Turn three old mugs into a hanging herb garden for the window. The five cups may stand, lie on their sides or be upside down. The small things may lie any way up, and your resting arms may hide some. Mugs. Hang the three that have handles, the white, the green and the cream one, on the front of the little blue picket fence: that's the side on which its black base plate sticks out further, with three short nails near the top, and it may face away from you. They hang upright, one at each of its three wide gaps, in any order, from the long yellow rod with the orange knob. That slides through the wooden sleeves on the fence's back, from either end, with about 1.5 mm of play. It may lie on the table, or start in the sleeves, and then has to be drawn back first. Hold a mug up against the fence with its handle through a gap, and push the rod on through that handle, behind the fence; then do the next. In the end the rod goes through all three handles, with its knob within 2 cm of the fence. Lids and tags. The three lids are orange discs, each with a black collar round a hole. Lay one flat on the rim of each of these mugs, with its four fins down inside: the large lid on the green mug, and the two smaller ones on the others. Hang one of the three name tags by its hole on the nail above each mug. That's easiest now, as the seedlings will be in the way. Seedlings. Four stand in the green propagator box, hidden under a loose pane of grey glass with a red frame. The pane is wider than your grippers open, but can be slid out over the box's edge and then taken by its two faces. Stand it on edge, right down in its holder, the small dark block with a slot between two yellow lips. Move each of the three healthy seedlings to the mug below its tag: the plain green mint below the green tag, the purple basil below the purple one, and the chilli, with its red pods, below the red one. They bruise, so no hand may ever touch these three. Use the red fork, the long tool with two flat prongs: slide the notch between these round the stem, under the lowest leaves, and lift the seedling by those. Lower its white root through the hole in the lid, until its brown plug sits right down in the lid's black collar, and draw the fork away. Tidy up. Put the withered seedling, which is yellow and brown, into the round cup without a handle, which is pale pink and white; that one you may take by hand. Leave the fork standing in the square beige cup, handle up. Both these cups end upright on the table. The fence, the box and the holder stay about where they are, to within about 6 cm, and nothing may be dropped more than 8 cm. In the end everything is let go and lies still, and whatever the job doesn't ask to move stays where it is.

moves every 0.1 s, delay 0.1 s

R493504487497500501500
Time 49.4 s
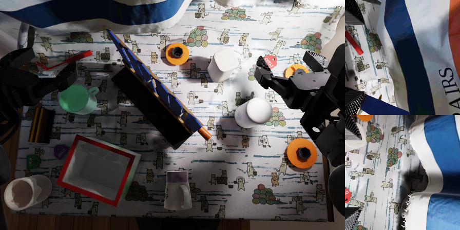C582 R565626307490554583599501512106e578581170 L426630307522558578596502472105e436585177

R486507474494499503500
R482509467493498504500e512485482
R489506477495499503500e518488489
R489507477494499502500
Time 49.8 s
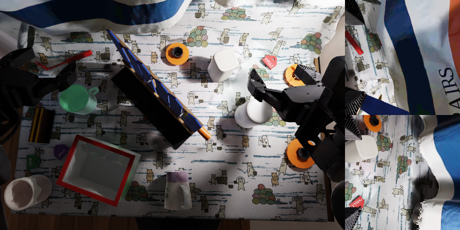C582 R560628298487560579599506513106e578578166 L426630307522558578596502472105e436585177

R485507472493500503500
R481508467492500505500
R487506477495500504500e512488491
R488506477495500503500e516488493
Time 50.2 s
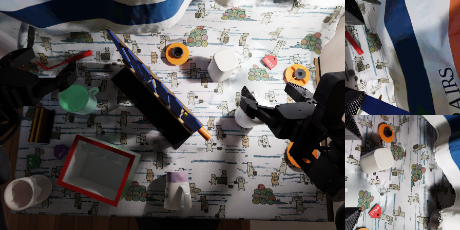C582 R554631287483566573599513511106e580573160 L426630307522558578596502472105e436585177

R487508471492499503500
R482508466491499505500
R489503479495500503500
R486506478493500504488e508493496
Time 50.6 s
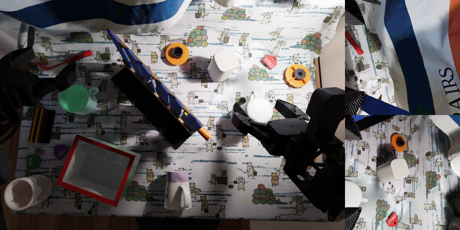C582 R549634276479572566598518511106e582569157 L426630307522558578596502472105e436585177

R480509475491500506488e508495498
R479511471490499505490
R486507480493500503495
R488506480494500504500
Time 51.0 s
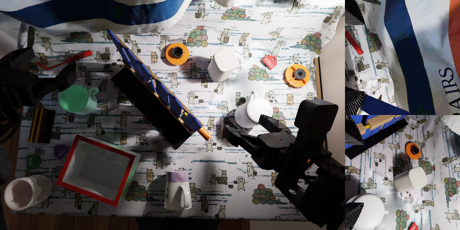C582 R542637266474578557596526508094e583567155 L426630307522558578596502472105e436585177

R486508473492499506500e510492496
R485511466489499507500e512490496
R493509478493499503500
R488510483493499503500
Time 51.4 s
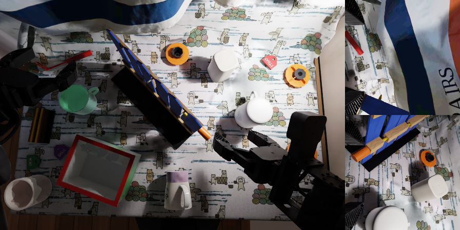C582 R536640256467581548594534506094e584566155 L426630307522558578596502472105e436585177

R478513481490498505500
R472515481489498506500e499513512
R482509491494499504500e508508510
R487509485494497503500
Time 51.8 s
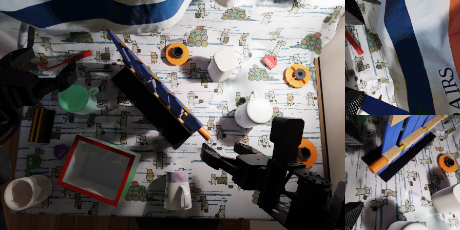C582 R527645249460584537591541503094e583568156 L426630307522558578596502472105e436585177

R485511475491497504500
R482513470490497505500
R488508481493498504500e506501504
R485509484493497503500e505507509
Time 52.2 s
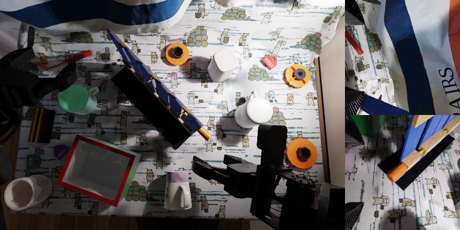C582 R521648239454585525588548501094e582570158 L426630307522558578596502472105e436585177

R481514482491496502500
R475515479490496503500
R482510487493498502500
R487508488494498501500e506507510
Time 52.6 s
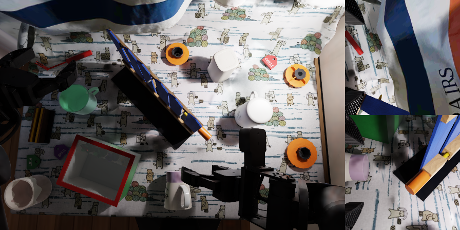C582 R514653232451586512587550499094e582574162 L426630307522558578596502472105e436585177

R488508487495497501500e511506511
R491510487496496500500
R492506489496498500500
R493504492496499500500
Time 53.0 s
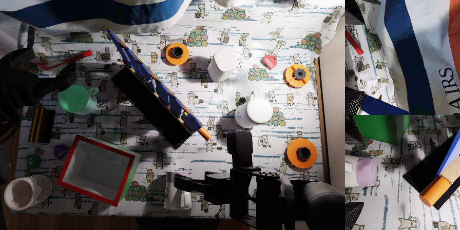C582 R510656228450586505586550499094e583576165 L426630307522558578596502472105e436585177

R494504494497499500500e508503508
R495504495498499500500e512503509
R497505493498498500500
R495503494498498500500
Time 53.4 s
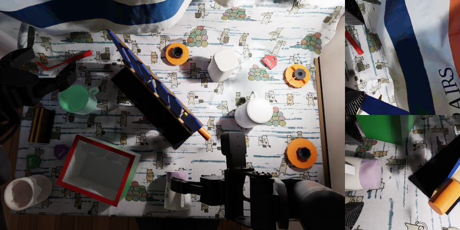C582 R508658225449586501586551498094e584577167 L426630307522558578596502472105e436585177

R496504495498498500500
R496502497
R499501499e507500504
Re507500504
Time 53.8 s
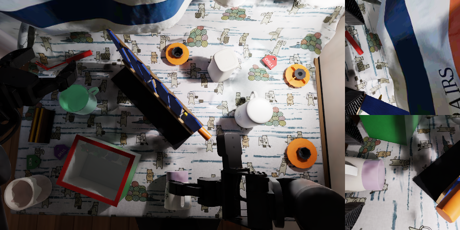C582 R507658224449586499586551499094e583578168 L426630307522558578596502472105e436585177

hold
hold
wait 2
R497506500
R494512500500500498500
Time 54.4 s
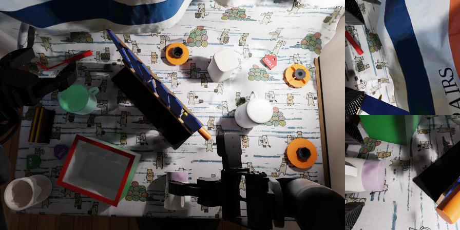C582 R507659224449586498586551499094e585578169 L426630307522558578596502472105e436585177

R492515500
R490514500
R492513500500500499500
R492510500e502505509
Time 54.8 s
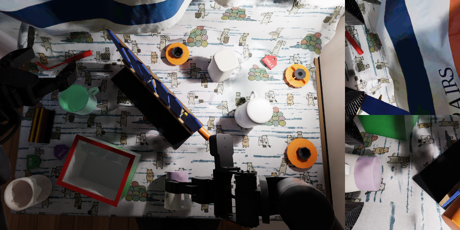C582 R504666223452588498588548499094e583580171 L426630307522558578596502472105e436585177

R493508501e505504509
R498506500
R498504500500500499500
R497505500
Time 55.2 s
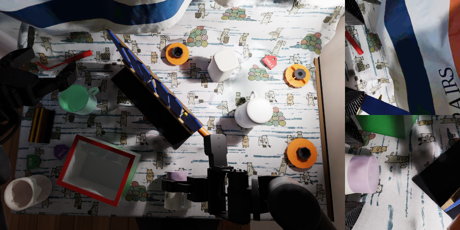C582 R502668224453588498588547499094e583581173 L426630307522558578596502472105e436585177

R495506500
R495506501e503503507
R496505501500500499500e504503508
R500503500
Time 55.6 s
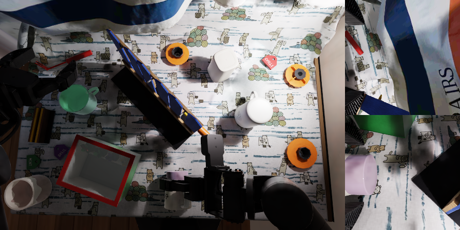C582 R501671224454589499589546499094e583582174 L426630307522558578596502472105e436585177

hold
R500500500500500500460
R500500500500500500460
R500500500500500500460
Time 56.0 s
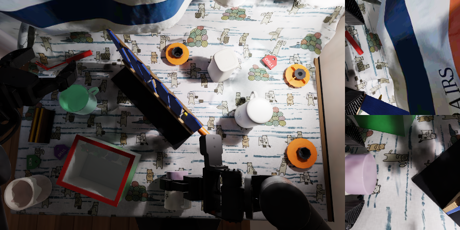C582 R501671224454589498589546499072e584582175 L426630307522558578596502472105e436585177

R500500500500500500460
R500500500500500500460
R500500500500500500460
hold
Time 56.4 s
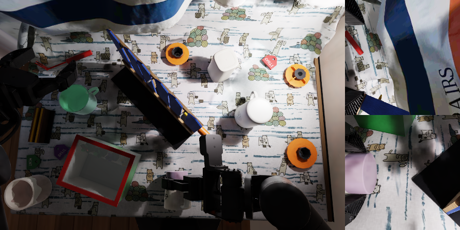C582 R501671224454589498589546499072e584582175 L426630307522558578596502472105e436584177

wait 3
R498485500 L496492499501501508500
R497470500500500501490 L493484498503501516500
R492467505499504508490 L495482497504502518500
R492473510497508513490 L498485495503502518500e471482483
R494477513496509514490 L498488492503501519500e468479482
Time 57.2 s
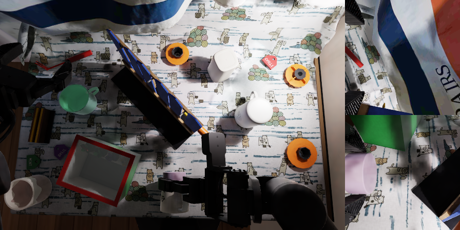C582 R498659225445583499583555493072e585580173 L421623307507558581592527472105e432580172

R493477514495509515490 L502491489503502518500
R491476515495509515490e508498503 L504494486503502518500
R492477515495508515490e508499504 L505495484504502518500
R491476515494508515490 L509498480504502517500e486476480
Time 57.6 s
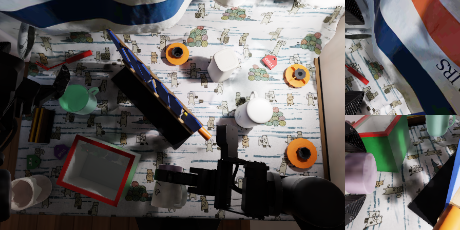C582 R494650230429570501569570480072e587579172 L421620303494554584582550473105e425574166

R491476516494508515490 L510501477504503517500e484475481
R489475516494508516490 L514502472505505517500
R489475516494508515490 L515504468505506516500
R488475516494508514490 L516508464505507514500
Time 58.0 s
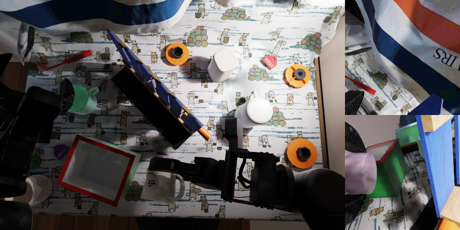C582 R489638237414550504546582465072e587580174 L424618293484542590563574477105e421563157

R487475514495508514490 L517507463505507513500
R491483510497505510490e503501503 L512507472503505508500
R491484508496504509490e504501504 L513505473503506506500
R489481507496505510490 L514502470505508508500
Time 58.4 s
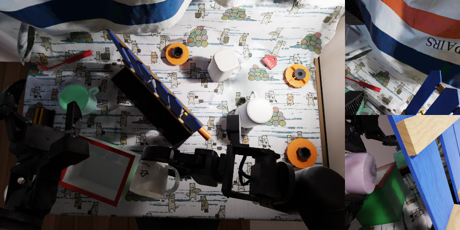C582 R485629241407536509529585456072e585581174 L429618282487531594549584479105e419553151

R488480508496505511490 L515505468504508507500
R493489503497503506490 L516504468504509506500
R498497500 L518502467505510505500
R499499500e508499503 L518503465504510504500
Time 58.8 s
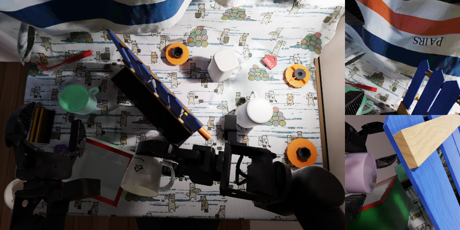C582 R482625243405528512519586452072e585581175 L436617269496522598538590481105e415545149

Re509499504 L518502465504511502500
R499498499 L519501466504512501500
R499497500 L518501468504512500500
R499497500 L520501468503513498500
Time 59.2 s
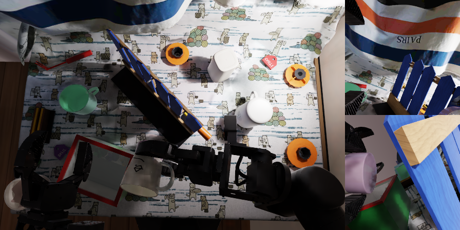C582 R482625243405528513519586452072e587581175 L444617256512514598534592483105e410539150

R499498500 L521500468503514497500
R499498500 L517500473502511497500
L518501474501512496500
Re506499503 L522499471501515494500
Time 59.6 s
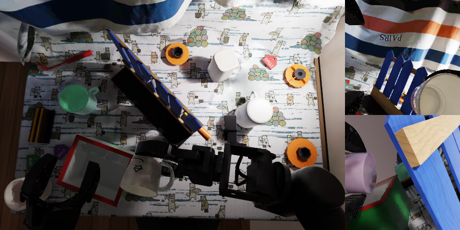C582 R482625243405528513519586452072e587581175 L450616246528509596535592481105e404536152

Re506499503 L515500479500511496500
L516501481499512495500
R500498501 L522499477499515493500
R500498501 L523500477498518493500
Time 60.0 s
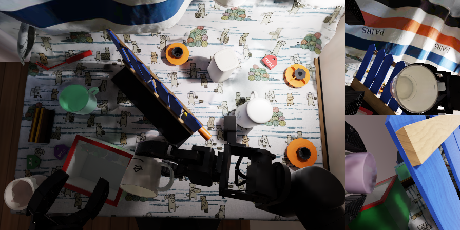C582 R482625243405528513519586452072e588581176 L458615237546506589538589474105e398536158

L523501479498518493500
L513501489499510496500
L512501491498509498500
L515501489498512497500
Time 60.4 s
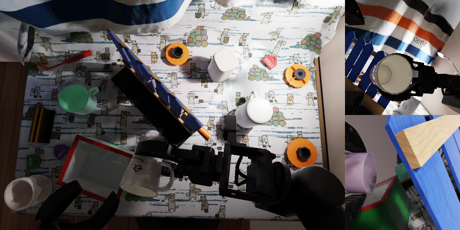C582 R482624243405528513519586452072e588581176 L467615230564504577539585463105e392538165

L514501491499512497500
L508502495499507499500
L507502495499506500500
L509502494499506500500
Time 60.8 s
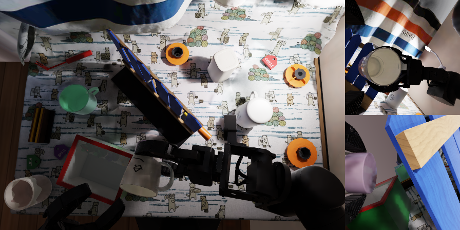C582 R482624243405528513519586452072e588581176 L471616227573504568536583457105e390539169

L508501496500506500500
L508501496500506500500
L507501496499506500500
L507501496499506500500
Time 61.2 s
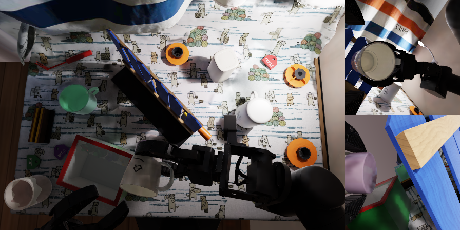C582 R482624243405528513519586452072e588581176 L474616225578504562532583454105e388540171

L506500497500505500500
L504500499
L502500499
hold
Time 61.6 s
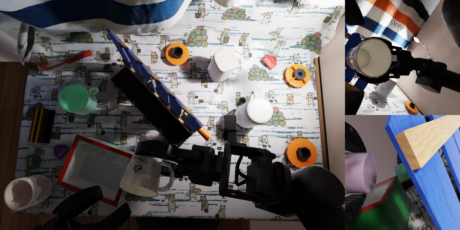C582 R482624243405528513519586452072e588581176 L475617225581504559530583453105e388541173

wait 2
L509501507
L515502513499502499500
L511499513
L510499510
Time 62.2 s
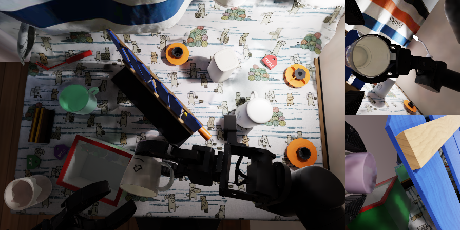C582 R482624243405528513519586452072e588581176 L479617228582505557529582451105e389543173

L512500508
L511498509
L506499507
L505499506
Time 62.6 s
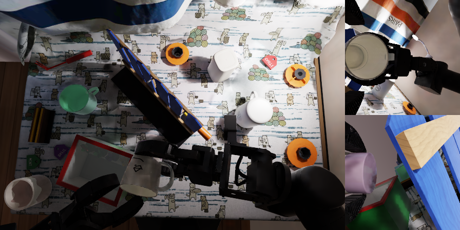C582 R482624243405528513519586452072e588581176 L483617230582504557529582451105e390545173

L506500505
L507499506
L506499506
L506499506
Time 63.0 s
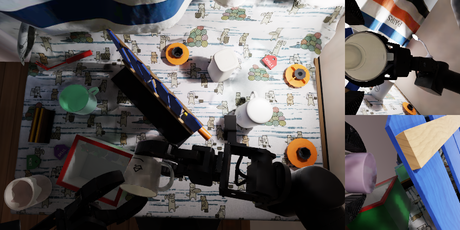C582 R482624243405528513519586452072e588581176 L485618232582505557529582451105e391547172

L505499505
L503499504
L501499502
L500499501500499500460
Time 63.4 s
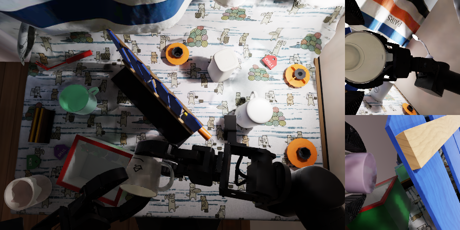C582 R482624243405528513519586452072e588581176 L486618233582504557529582451105e391548172

L500499501500499500460
L500499501500499500460
L500500501501500500460
L500500501500500500460
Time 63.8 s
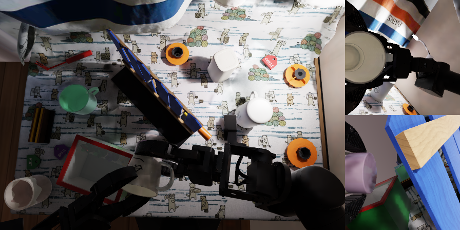C582 R482624243405528513519586452072e588581176 L486617233582504557530582451080e392548172

L500500501500500500460
L500500501500499500460
hold
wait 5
R500500500500500500523
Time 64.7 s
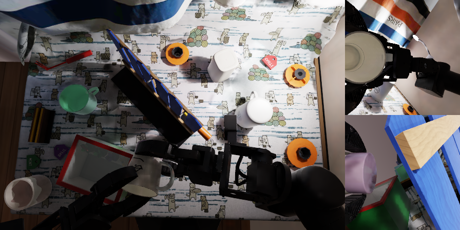C582 R482624243405528513519586452072e588581176 L486618233582504557530582451080e392548172

R500500500500500500523
R500500500500500500520
R500500500500500500510
hold
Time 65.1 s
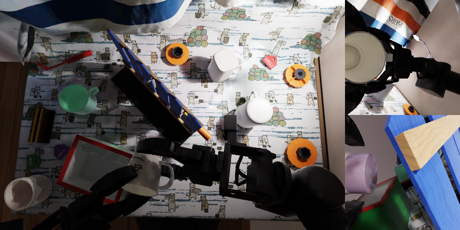C582 R482624243405528513518586452094e588581176 L486618233581505558530582452080e392548172

hold
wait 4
R513497498
R526493496
R532494497502501498500
